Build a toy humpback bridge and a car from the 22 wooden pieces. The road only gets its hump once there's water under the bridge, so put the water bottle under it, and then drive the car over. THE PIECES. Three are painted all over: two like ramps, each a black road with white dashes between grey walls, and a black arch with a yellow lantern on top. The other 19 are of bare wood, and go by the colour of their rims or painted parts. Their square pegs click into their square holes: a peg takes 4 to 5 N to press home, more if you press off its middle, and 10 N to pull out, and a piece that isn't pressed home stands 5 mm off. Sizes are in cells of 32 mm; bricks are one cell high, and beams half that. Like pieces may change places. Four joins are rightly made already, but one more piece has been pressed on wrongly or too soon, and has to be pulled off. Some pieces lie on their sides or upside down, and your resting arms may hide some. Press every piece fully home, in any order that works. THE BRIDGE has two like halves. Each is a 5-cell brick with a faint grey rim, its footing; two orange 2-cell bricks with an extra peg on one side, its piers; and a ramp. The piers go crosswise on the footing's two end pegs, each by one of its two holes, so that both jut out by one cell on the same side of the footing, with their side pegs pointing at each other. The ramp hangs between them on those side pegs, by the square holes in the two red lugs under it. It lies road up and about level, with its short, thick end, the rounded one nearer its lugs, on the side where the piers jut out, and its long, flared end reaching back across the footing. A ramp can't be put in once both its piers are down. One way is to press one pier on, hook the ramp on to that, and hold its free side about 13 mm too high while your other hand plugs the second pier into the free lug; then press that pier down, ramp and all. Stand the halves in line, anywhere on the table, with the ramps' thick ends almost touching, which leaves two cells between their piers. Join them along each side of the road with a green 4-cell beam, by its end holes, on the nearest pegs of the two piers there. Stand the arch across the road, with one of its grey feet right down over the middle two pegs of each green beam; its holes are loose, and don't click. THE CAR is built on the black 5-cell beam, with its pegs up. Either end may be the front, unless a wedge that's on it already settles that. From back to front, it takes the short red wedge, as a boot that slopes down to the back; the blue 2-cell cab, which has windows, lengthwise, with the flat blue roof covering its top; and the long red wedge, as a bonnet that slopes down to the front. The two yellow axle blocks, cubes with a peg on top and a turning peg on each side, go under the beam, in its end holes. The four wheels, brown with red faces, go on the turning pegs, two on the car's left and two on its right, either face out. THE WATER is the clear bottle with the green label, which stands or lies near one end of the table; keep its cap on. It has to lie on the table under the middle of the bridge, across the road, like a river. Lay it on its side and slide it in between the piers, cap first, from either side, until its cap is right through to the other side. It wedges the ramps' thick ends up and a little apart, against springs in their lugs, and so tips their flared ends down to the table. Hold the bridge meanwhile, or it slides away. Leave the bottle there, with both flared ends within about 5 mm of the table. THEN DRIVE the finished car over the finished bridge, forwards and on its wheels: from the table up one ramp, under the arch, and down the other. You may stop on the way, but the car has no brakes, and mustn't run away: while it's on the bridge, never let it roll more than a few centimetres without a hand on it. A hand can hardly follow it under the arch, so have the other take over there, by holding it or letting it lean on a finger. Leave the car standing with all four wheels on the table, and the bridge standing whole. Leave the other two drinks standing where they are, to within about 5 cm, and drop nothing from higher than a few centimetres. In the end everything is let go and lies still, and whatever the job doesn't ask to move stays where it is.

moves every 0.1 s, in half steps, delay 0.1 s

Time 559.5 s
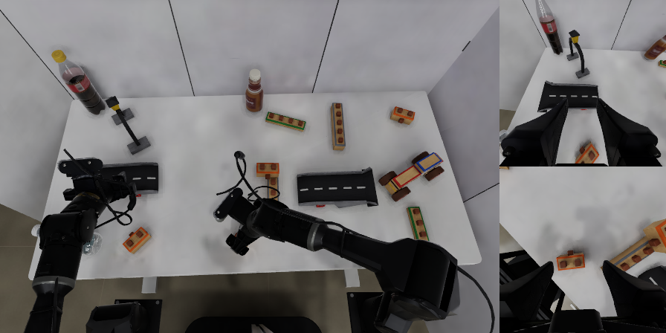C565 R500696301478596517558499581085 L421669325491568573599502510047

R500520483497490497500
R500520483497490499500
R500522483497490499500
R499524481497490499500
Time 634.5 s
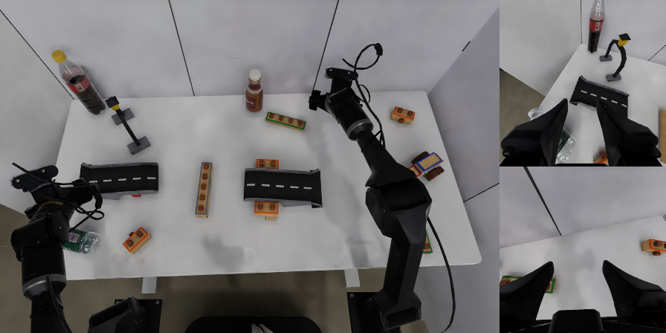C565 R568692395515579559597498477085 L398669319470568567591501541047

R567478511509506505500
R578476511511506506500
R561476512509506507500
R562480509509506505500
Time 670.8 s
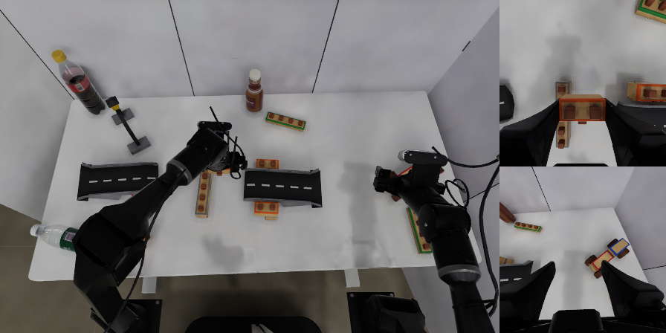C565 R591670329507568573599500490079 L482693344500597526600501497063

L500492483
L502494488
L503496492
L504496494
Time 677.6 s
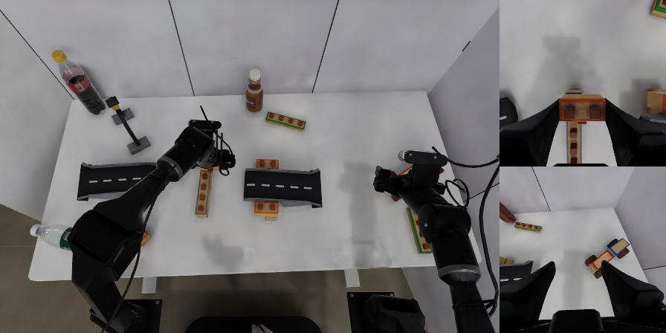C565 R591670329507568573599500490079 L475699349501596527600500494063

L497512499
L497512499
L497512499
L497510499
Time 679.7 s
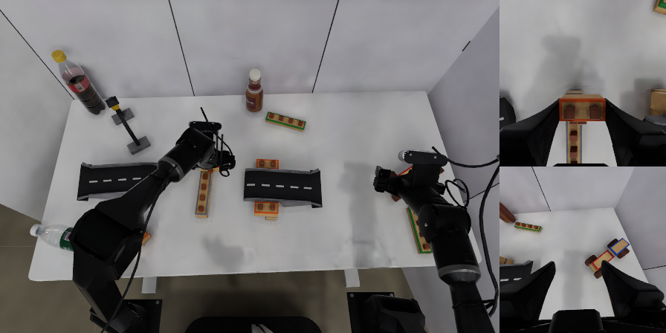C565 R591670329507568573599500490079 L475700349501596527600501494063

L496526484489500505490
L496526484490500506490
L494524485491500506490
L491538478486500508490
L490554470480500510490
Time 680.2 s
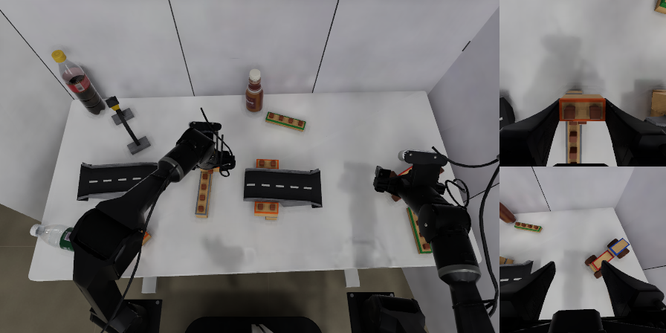C565 R591670329507568573599500490079 L475701349501596527600501494063

L485566463477500512490
L483574457475500512490
L483570459475500512490
L484566461477500512490
L491534478488500507490
L500504494496502502490
L499508492
L495514489493502505490
L497506493497500503490
L500498496498500501490
L501498497500502500490
L502500499
L499492498
L499486498
L501478497
L501470497
L501472497
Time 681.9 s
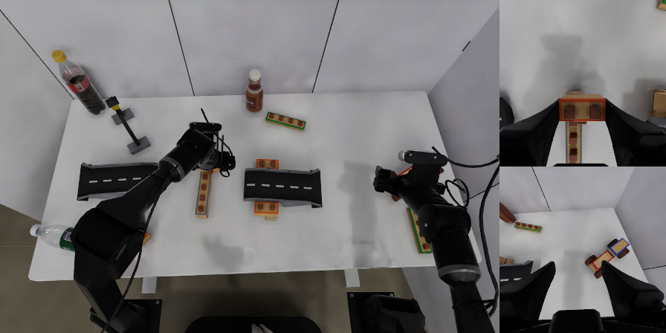C565 R591670329507568573599500490079 L475701349500597526600501494063

L502474499
L503478501
L503478503
L503478503
L503478503
L503476503
L503478503
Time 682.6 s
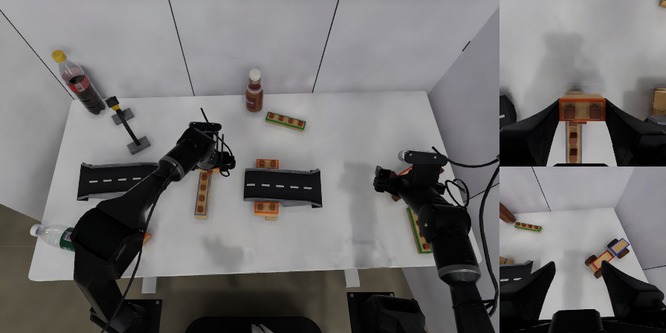C565 R591670329507568573599500490079 L475700348500597525600502495063

L503480501
L503484501
L502486499
L502486499
L503486501
L503486501
L501486502
L500486500
L500486500
L502486499
L500488500
L501488502
L501494502
L501500502
L501504502
L501508502
L501514502
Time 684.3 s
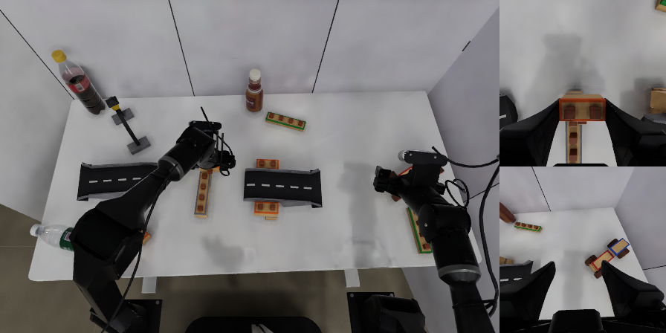C565 R591670329507568573599500490079 L475700348500597526600501494063

L501514502
L501510502
L501506502
L501504502502500499517
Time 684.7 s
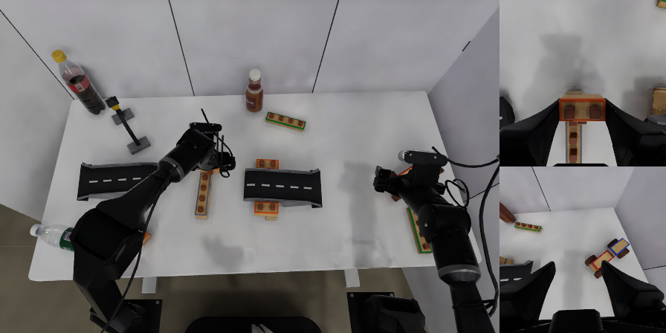C565 R591670329507568573599500490079 L475701348501597526600501494063

L501504502502500499517
L501504502502500499511
hold
hold
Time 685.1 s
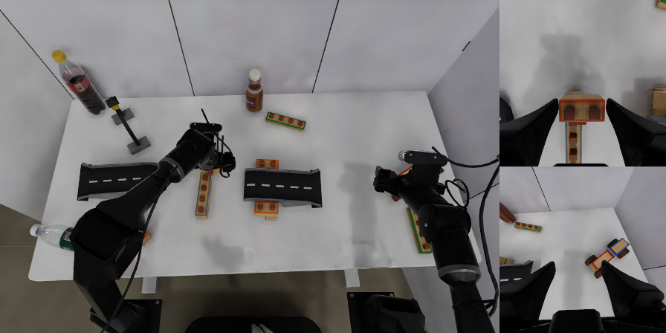C565 R591670329507568573599500490079 L475701348501596526600501493079

hold
hold
hold
hold
hold
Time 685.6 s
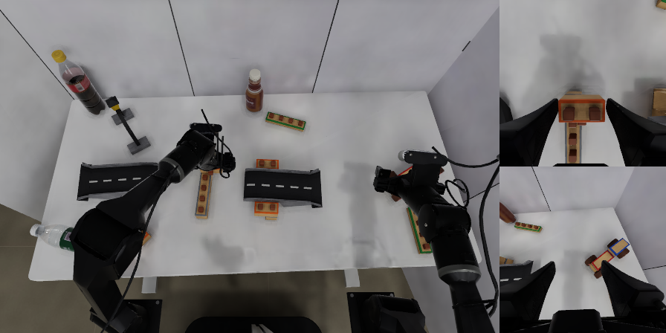C565 R591670329507568573599500490079 L475702348501596527600500494079

hold
L498472494
L498446490
L477432475498492501500
L456428462496482502500
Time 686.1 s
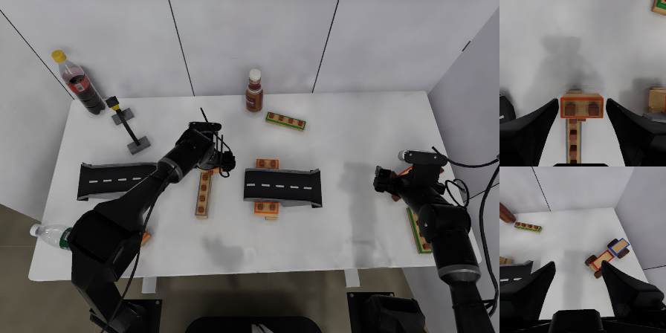C565 R591670329507568573599500490079 L475698348501596527600500494079

L439450451496472500500
L425474444494468500500
L427492448494468502500
L426500446494468502500
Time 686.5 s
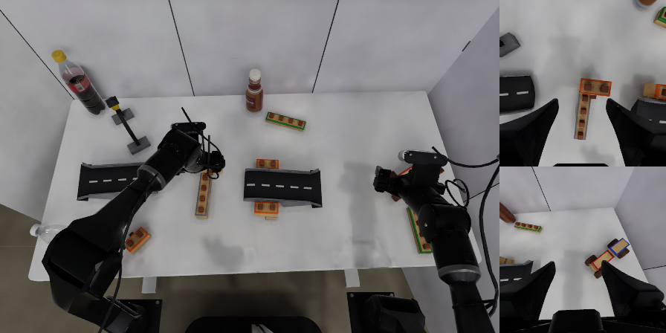C565 R591670329507568573599500490079 L467690340499596526600499507079

L427500443496468502500
L429502443496468502500
L431504442498466501500
L432506439498466501500
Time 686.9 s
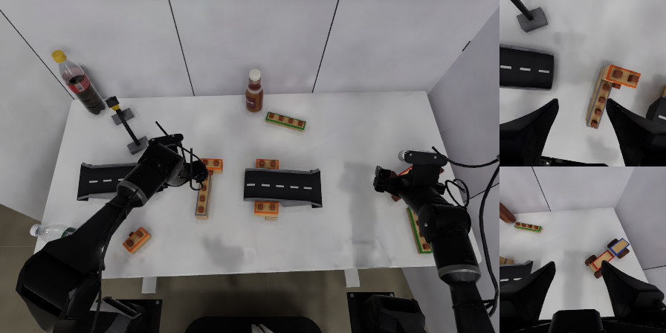C565 R591670329507568573599500490079 L456690331494597524597500524079

L432508439498468501500
L436510439501468502505
L438512439501468502505
L440514438501466502500
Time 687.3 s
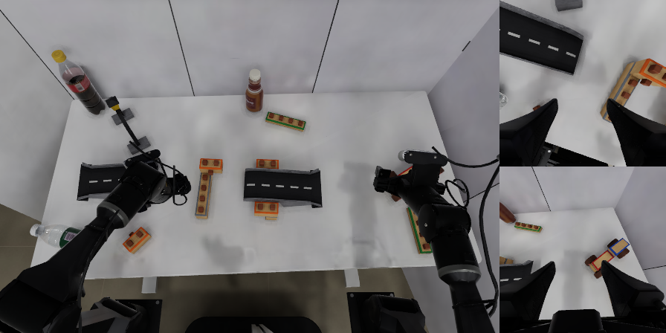C565 R591670329507568573599500490079 L446691320489597521591501542082

L441518435500466500500
L445520434500468500500
L448520437501470502500
L466512458501480502500
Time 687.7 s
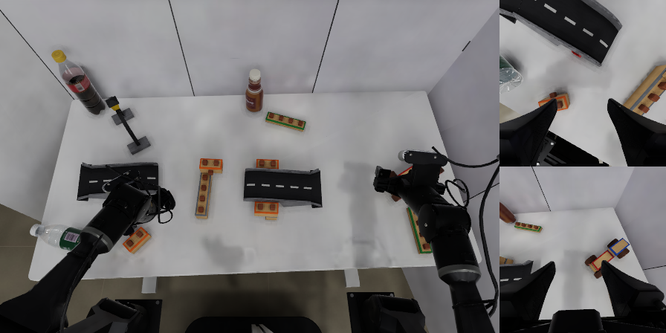C565 R591670329507568573599500490079 L437694308485597519582501557083

L471512466503482501500
L472512468503484501500
L473514466501484502500
L475512469501486502500
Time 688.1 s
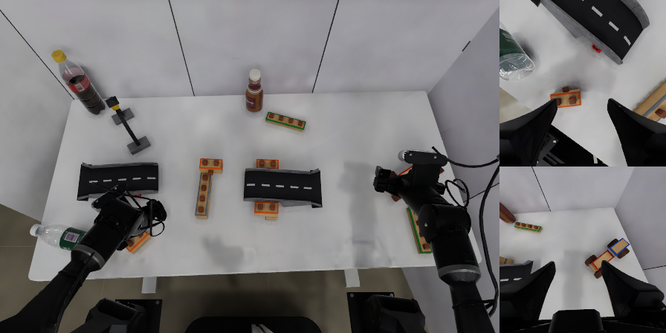C565 R591670329507568573599500490079 L433696302483597518576501565083

L481508480501488502500
L484506483500490500500
L488506486500492500500
L487506484499492503500
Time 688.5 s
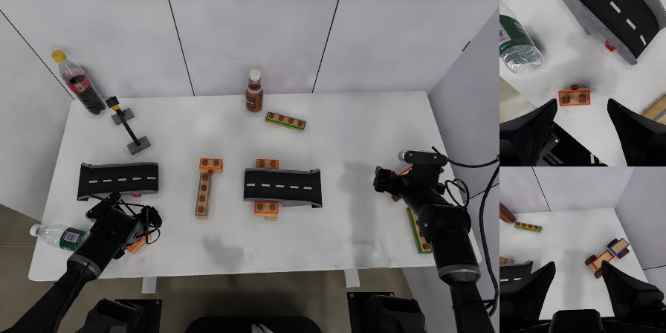C565 R591670329507568573599500490079 L430698298482597518572501570083

L487508484498492501500
L487506484499492503500
L487506484499494503500
L489504489
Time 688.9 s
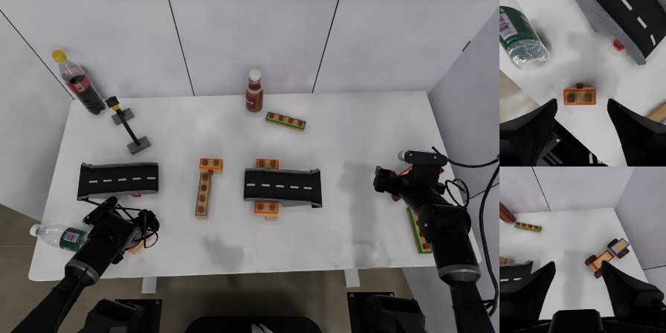C565 R591670329507568573599500490079 L429699295481597517569501572083

L491502495
L495500498
L495500498
L495500498
L495500498
L495500498
L495500498
L496500500
hold
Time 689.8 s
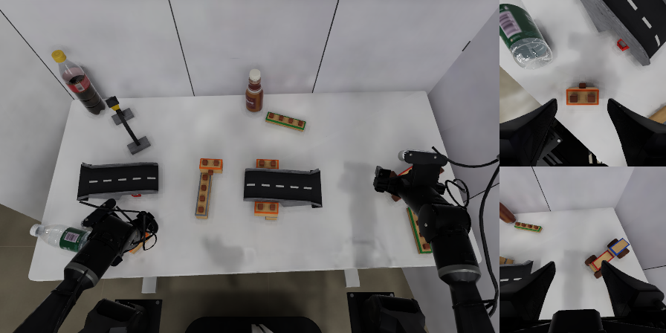C565 R591670329507568573599500490079 L428699295480597517568501573083

hold
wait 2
L498518501
L497532503
L498534505501500502500
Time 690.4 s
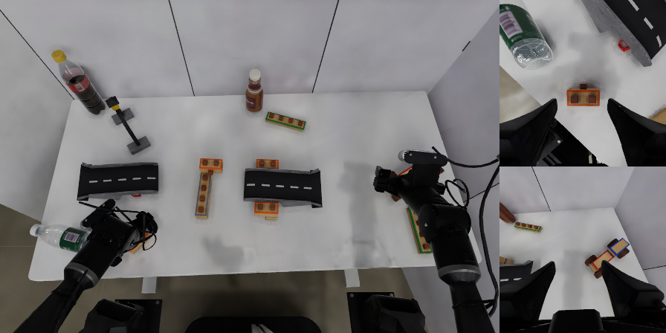C565 R591670329507568573599500490079 L427700295480596517568501573083

L499532507
L499530507
L499528507
L500518504
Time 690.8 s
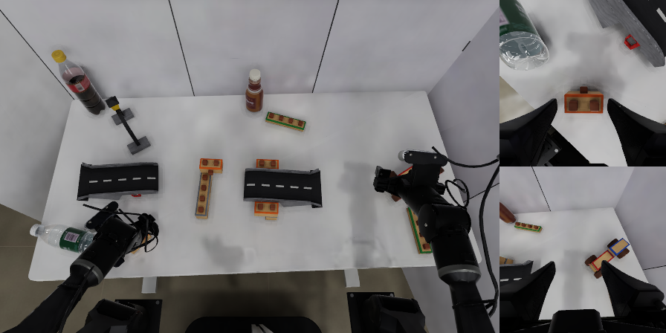C565 R591670329507568573599500490079 L427705295479596517568502573083

L500516504
L499518503
L499522503
L499522503
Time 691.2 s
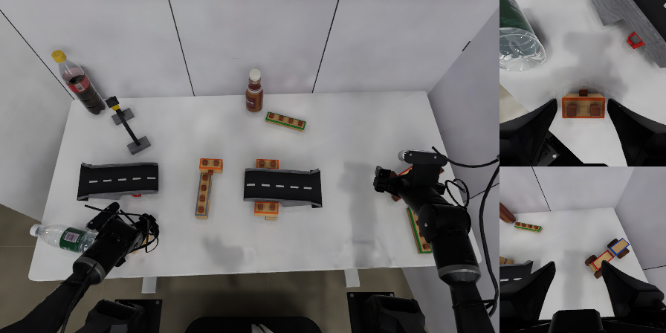C565 R591670329507568573599500490079 L426708296479596518568501573083

L499518503
L501512502
L501506502
L501504502
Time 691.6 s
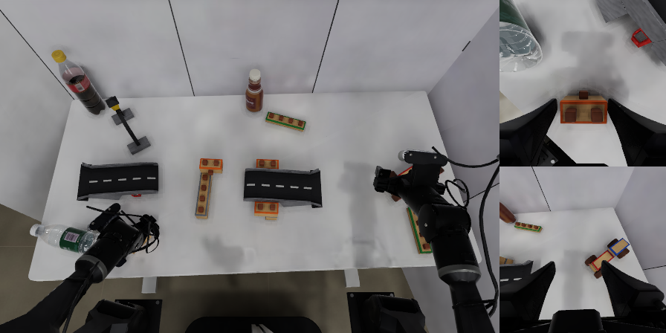C565 R591670329507568573599500490079 L426710296479596518568501573083

L503504501
L503504501
L503504501
L503504501
L503504501
L501502502500502500468
L501502502500502500468
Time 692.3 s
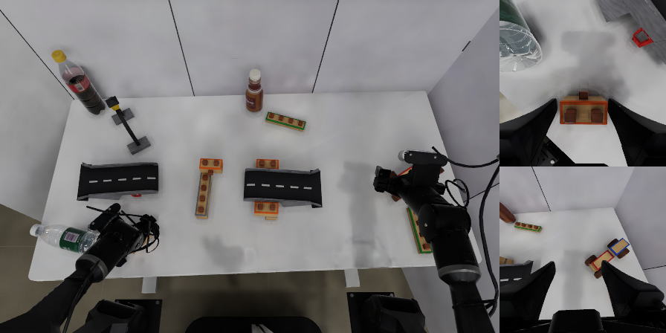C565 R591670329507568573599500490079 L426710296479596517568502574076

L500502500500502500482
L502502499500502500489
L502502499500502500489
L502502499500502500489
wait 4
L500476500
L501450502498504501490
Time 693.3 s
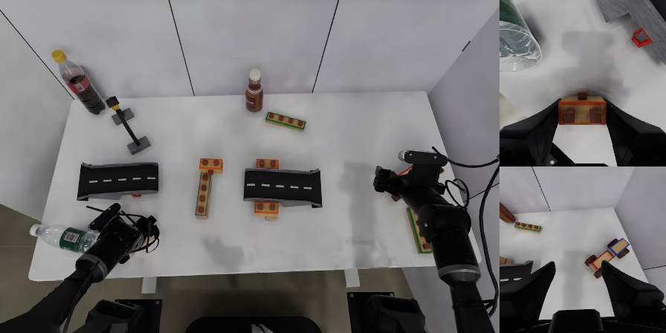C565 R591670329507568573599500490079 L426710296479596518568501574063

L498432516496518502490
L499424529494530500490
L497424536494540500490
L497424536494546500490
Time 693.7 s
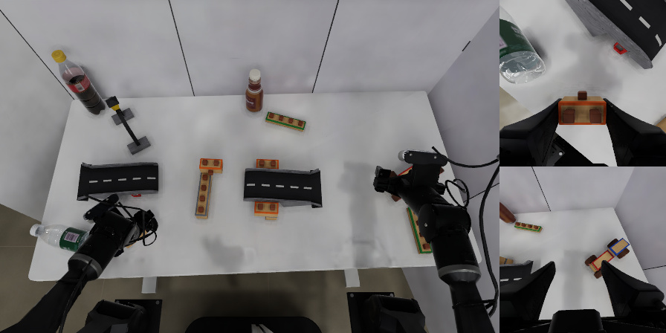C565 R591670329507568573599500490079 L426701299480596519576503565063

L496444538496548502490
L495464541496548502490
L492502540497546503490
L492524540499542503490
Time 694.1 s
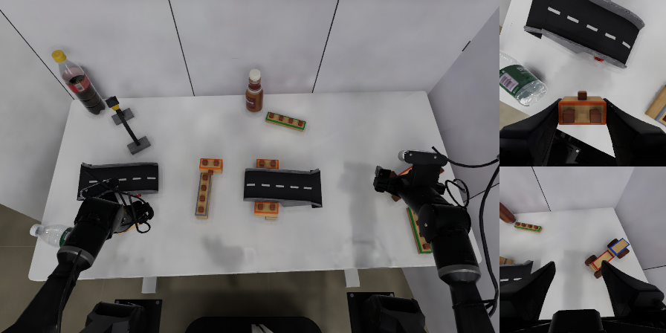C565 R591670329507568573599500490079 L424694305483596520590507543063

L495528536503532501490
L495530530503526501490
L495526524500520500490
L496524521500518500490
